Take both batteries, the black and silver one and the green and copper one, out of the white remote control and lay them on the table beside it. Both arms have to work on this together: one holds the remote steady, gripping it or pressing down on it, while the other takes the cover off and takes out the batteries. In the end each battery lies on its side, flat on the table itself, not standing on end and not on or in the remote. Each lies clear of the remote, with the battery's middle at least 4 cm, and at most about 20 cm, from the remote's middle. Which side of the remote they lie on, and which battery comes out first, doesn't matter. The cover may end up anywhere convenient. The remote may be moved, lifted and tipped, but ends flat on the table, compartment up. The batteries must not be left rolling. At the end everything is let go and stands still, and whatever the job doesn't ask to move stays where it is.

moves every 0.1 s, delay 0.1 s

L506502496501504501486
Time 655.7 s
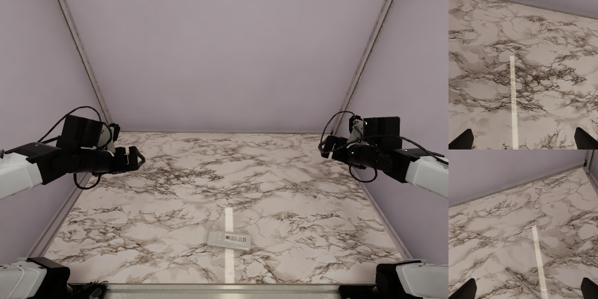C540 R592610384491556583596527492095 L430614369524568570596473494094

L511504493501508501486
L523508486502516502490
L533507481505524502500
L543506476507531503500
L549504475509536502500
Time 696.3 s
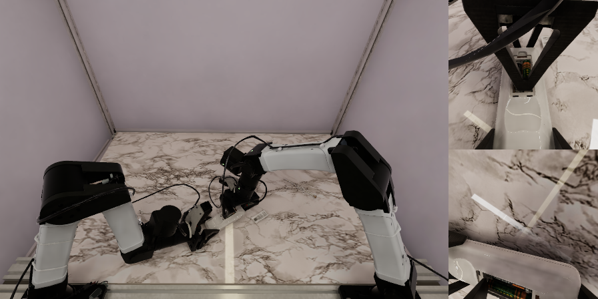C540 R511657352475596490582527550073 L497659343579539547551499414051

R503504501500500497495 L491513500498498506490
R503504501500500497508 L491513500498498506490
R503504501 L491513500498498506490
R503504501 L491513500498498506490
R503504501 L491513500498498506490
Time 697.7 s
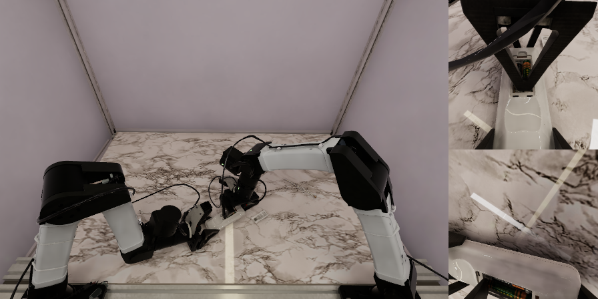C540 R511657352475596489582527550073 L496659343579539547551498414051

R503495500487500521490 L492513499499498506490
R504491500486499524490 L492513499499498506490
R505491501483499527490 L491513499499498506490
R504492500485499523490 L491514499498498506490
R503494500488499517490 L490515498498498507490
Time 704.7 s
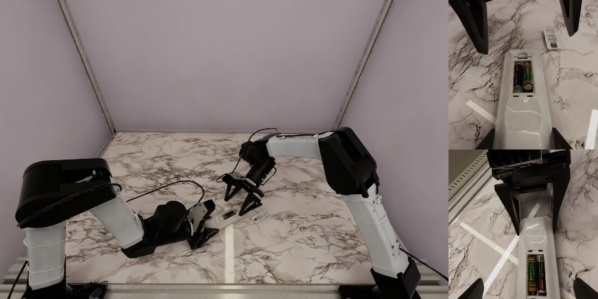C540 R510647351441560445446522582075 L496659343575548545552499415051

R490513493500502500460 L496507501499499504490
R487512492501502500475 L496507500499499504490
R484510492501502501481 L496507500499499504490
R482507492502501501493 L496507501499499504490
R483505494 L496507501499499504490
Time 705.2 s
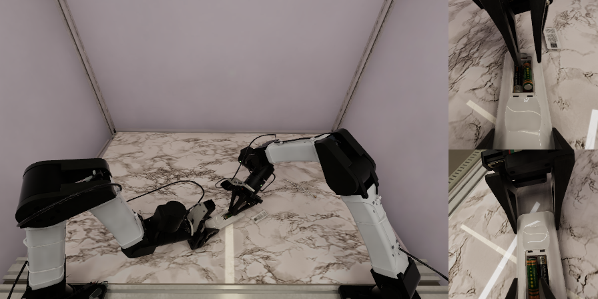C540 R509653349441560446449524583019 L496659343575548545552499415051

R485505496 L496507501499499504490
R489504497 L496507501499499504490
R493505497501499500500 L496507500499499504490
R495504496 L496507500499499504490
R496504495 L496506501499499504490
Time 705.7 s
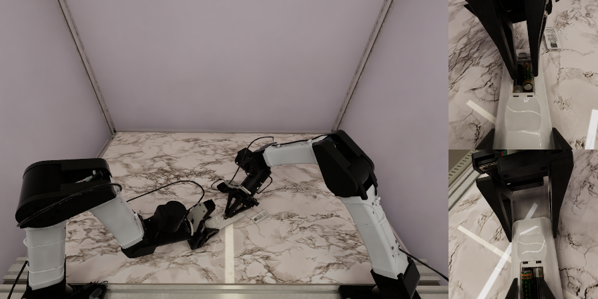C540 R506654348440560447450523584019 L496659343575548545552499415051

R496504495 L496507501499499504490
R496504495 L496507500499499504490
R496504495 L496507500499499504490
R496504495 L496507501499499504490
R496504496 L496507501499499504490
R497504496 L496506500499499504490
R498504497 L496507500499499504490
R500504500 L496507500499499504490
R502504501 L496507500499499504490
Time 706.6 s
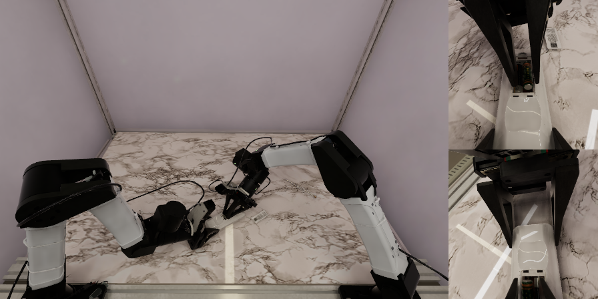C540 R504654347440560447448521583019 L496659343575548545552499415051

R502504501 L496506501499499504490
R502504501 L496507500499499504490
R502504501 L496506500499499504490
R502504501 L496507500499499504490
R502503501 L496507500499499504490
R502503501 L496506501499499504490
R502503501 L496506501499499504490
R502503501 L496506501499499504490
R501503500500501498495 L496506500499499504490
R501503500500500498495 L496506500499499504490
R501503499500500498492 L496506500499499504490
R503503499500500498494 L496506501499499504490
R503503499500500499494 L496506501499499504490
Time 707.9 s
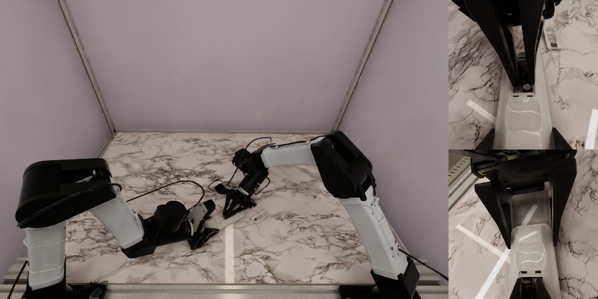C540 R504654347440560447449522583010 L496659343575548545552499415051

R502503500500500499495 L496506500499499504490
R502503500501500499495 L496506500499499504490
R501503499501500499495 L496506500499499504490
R501502499500500499506 L496506501499499504490
R501502500 L496506500499499504490
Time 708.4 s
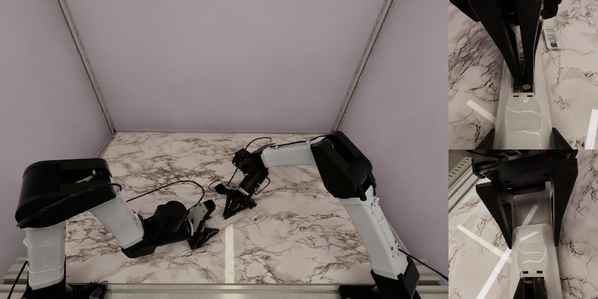C540 R504654347440560447449522583008 L496659343575548545552499415051

R502502500 L496506501499499504490
R501502500 L496506500499499504490
R501502499 L496506501499499504490
R501502499 L496506501499499504490
R501502500 L496506501499499504490
R501502500 L496506501499499504490
R501502500 L496506500499499504490
R501502500 L496506500499499504490
R499497499 L496506500499499504490
R497492498500500501500 L496506501499499504490
R495489497 L496506501499499504490
R493486496 L496506500499499504490
R491482495 L496506500499499504490
R490478494 L496506500499499504490
R490473494 L496506500499499503490
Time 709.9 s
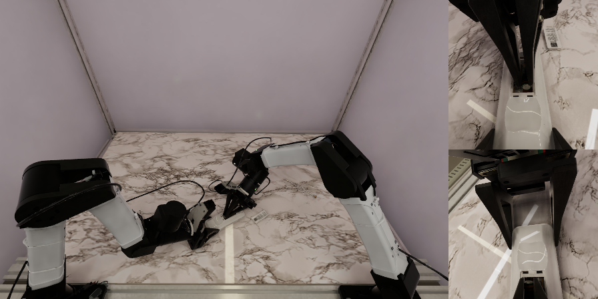C540 R504654347440560447449523583009 L496659343575548545552499415051

R491467495 L496506500499499503490
R491467495 L496506500499499503490
R491468495 L496506500499499503490
R491468495500499504500 L496506500498499503490
R491468495500500504500 L496506501499499503490
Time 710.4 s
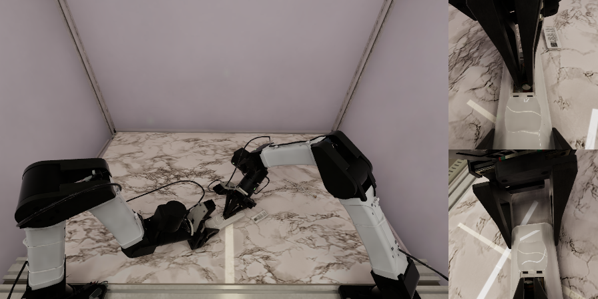C540 R504654347442562448450523584009 L496659343575548545552499415051

R491468495500499504500 L496506500499499503490
R491468495500499505500 L496506500499499503490
R492468495499499505500 L496506500499499503490
R492469495498500507500 L496506500499499503490
R492471496498500507500 L496506501499499503490
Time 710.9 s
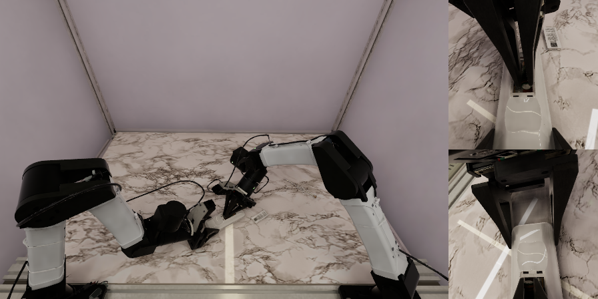C540 R504653347444565449451524584009 L496659343575548545552499415051

R492480498499499507500 L496506501499499503490
R494494504500500506500 L496506501499499503490
R497505507500500504500 L496506501499499503490
R499509506 L496506501499499503490
R499510505 L496506500499499503490
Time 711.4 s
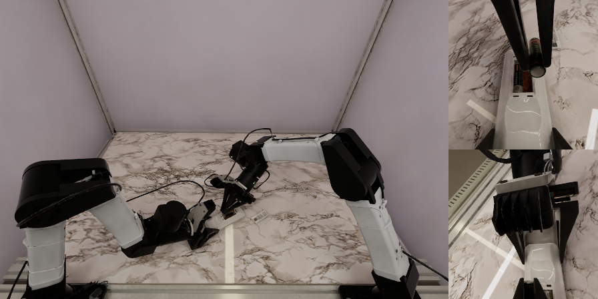C540 R502644344441560446449524583009 L496659343575548545552499415051

R500510505 L496506501499499503490
R501511504 L496506500499499503490
R502510503 L496506501499499503490
R502506503 L496506501499499503490
R502502502 L496506501499499503490
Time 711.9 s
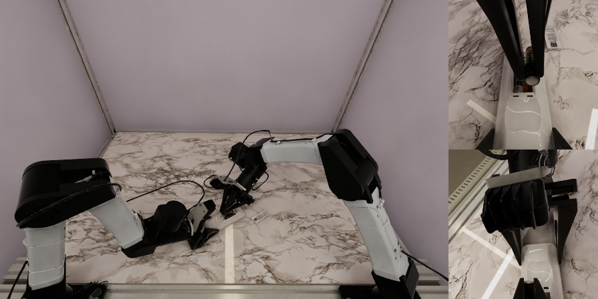C540 R501646345440560446449523583009 L496659343575548545552499415051

R502501501 L496506501499499503490
L496506501499499503490
L496506501499499503490
L496506501499499503490
R509499494 L496506500499499503490
R517498489 L496506501499499503490
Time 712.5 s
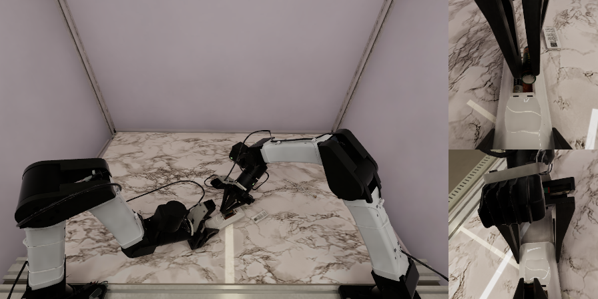C540 R502646345440560447449522583009 L496659343575548545552499415051

R525497483503500498500 L496506501499499503490
R527488483507500500500 L496506501499499503490
R522483485515499501500 L496506501499499503490
R519487487520498500500 L496506501499499503490
R519497487523498497500 L496506501499499503490
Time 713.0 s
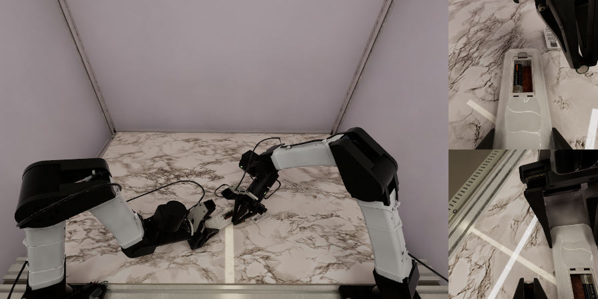C540 R513648337442563448450523583009 L496659343575548545552499415051

R519505484525498494500 L496506500499499503490
R516508485524498494500 L496506501499499503490
R512507487522498495500 L496506501499499503490
R505511497518500497500 L496506501499499503490
R502517503513501497500 L496506500499499503490
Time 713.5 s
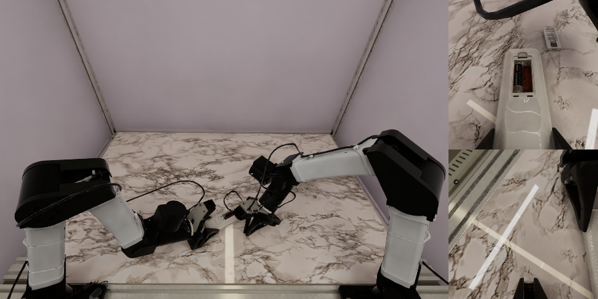C540 R520651329447574459447509584009 L496659343575548545552499415051

R499519505509502498500 L496506501499499503490
R497518505507502498500 L496506501499499503490
R497518502505501498500 L496506501499499503490
R497518501503501498500 L496506501499499503490
R498514500502501498500 L496506501499499503490
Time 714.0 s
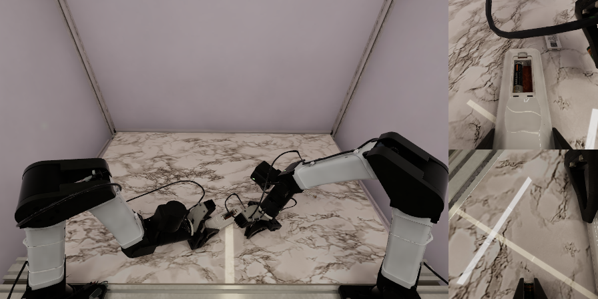C540 R521657330447577465447502585009 L496659343575548545552499415051

R498509500502501498500 L496506500499499503490
R498505499502501498500 L496506501499499503490
R498504499502501497500 L496506501499499503490
R499504498502501497500 L496506500499499503490
R499504498501501497500 L496506500499499503490
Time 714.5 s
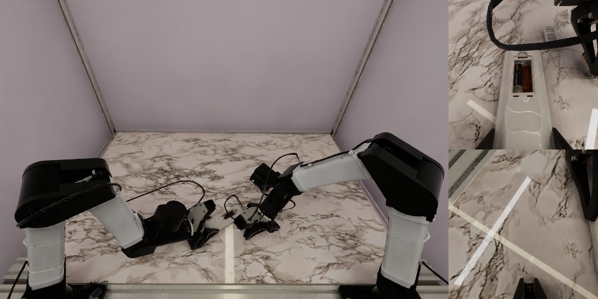C540 R521658331447578466447501585009 L496659343575548545552499415051

R500504498501501497500 L496506501499499503490
R500503500 L496506501499499503490
R501502500 L496506500499499503490
L496506501499499503490
L496506500498499503490
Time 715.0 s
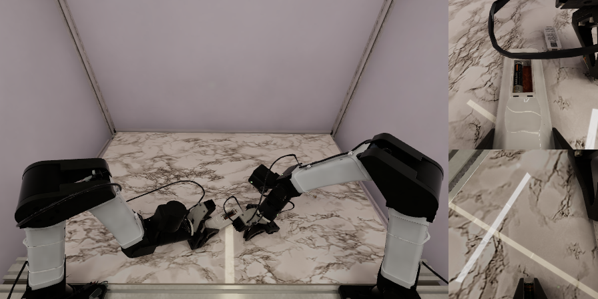C540 R520659330449579467448501585009 L496659343575548545552499415051

L496506501499499503490
L496506500499499503490
L496506500499499503490
R500500500500500501524 L496506501499499503490
R500500500500500501524 L496506501499499503490
R500500500500500501518 L496506500499499503490
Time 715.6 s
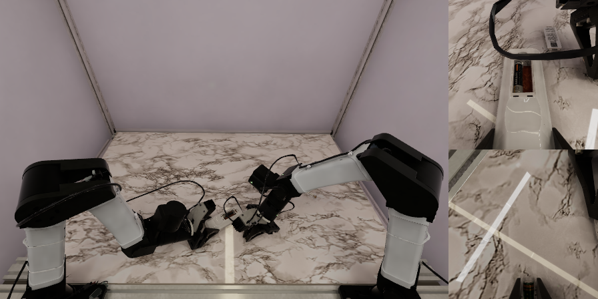C540 R521659330449580467448502585022 L496659343575548545552499415051

L496506500499499503490
R499498500 L496506500499499503490
L496506501499499503490
R501490501 L496506500498499503490
R503481502 L496506501499499503490
R503473506 L496506501499499503490
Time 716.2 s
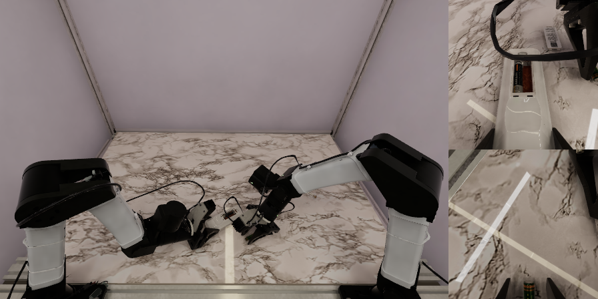C540 R521659330449580467448502585031 L496659343575548545552499415051

R502465510501500502500 L496506500498499503490
R496465520504499506500 L496506500498499503490
R493471528505499508500 L496506500499499503490
R490479538507499511500 L496506500499499503490
R485484544507498513500 L496506500499499503490
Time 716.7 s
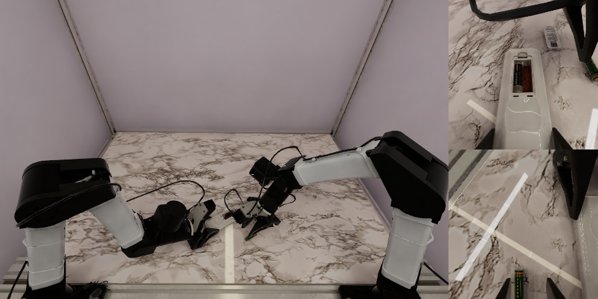C540 R520652336446579470449498586031 L496659343575548545552499415051

R483490546507497514500 L496506500499499503490
R482493545507497514500 L496506500499499503490
R482492538507497513500 L496506500499499503490
R482490532507497512500 L496506500499499503490
R481491524506497510500 L496506500498499503490
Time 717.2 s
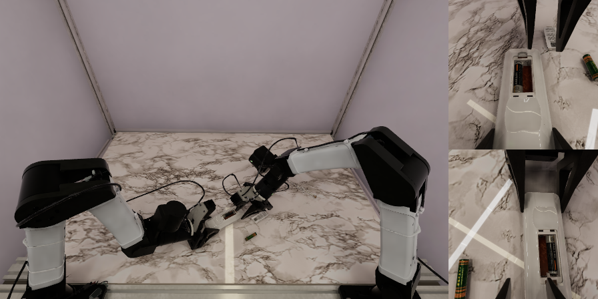C540 R515652350438575474449488585031 L496659343575548545552499415051

R481494519504497508500 L496506501499499503490
R486494514503498506500 L496506500499499503490
R490493510502498505500 L496506500499499503490
R494491506502498505500 L496506500499499503490
R494491506502498505500 L496506500499499503490
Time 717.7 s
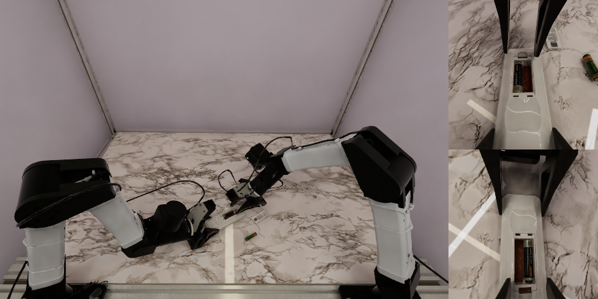C540 R511653353437573475449484585031 L496659343575548545552499415051

R494491506502498504500 L496506500498499503490
R495491506502498504500 L496506500499499503490
R496492505501499504500 L496506500499499503490
R498496502 L496506500499499503490
L496506500499499503490
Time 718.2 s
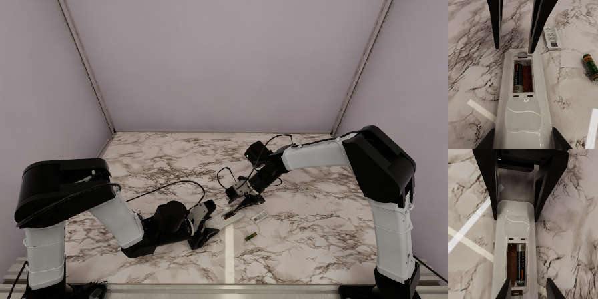C540 R510651354434571475448481584031 L496659343575548545552499415051

R501500502 L496506500499499503490
R502501502 L496506500499499503490
R502501502 L496506500499499503490
L496506500499499503490
L496506500498499503490
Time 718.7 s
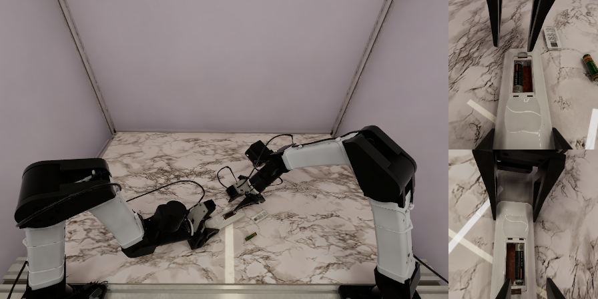C540 R510650354434571475449481584031 L496659343575548545552499415051

L496506500498499503490
R495506498 L496506500499499503490
R491510496 L496506500499499503490
R489513495500499499500 L496506500499499503490
R489514494 L496506500498499503490
R489512492 L496506500499499503490
